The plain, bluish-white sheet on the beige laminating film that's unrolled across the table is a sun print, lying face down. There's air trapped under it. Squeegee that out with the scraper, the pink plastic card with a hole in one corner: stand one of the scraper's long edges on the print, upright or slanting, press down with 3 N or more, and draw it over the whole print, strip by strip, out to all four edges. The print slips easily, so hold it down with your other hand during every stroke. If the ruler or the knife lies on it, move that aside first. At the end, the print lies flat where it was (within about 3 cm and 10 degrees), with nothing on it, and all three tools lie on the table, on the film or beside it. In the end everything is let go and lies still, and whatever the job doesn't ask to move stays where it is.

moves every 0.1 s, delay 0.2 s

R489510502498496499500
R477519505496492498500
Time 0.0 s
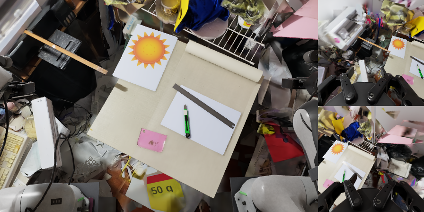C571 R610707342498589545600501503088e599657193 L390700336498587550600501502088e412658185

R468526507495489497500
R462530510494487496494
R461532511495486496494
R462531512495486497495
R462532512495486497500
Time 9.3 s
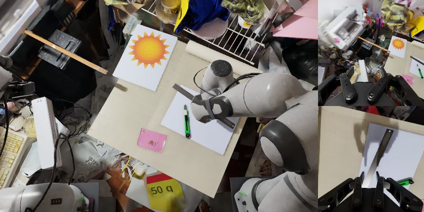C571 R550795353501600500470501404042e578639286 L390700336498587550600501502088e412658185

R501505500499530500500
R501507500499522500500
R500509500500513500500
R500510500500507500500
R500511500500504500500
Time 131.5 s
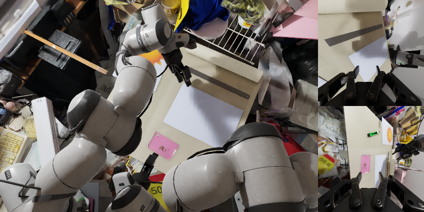C571 R495774288535565568528424558060e553645263 L529777369541574448546433442060e463684299

done
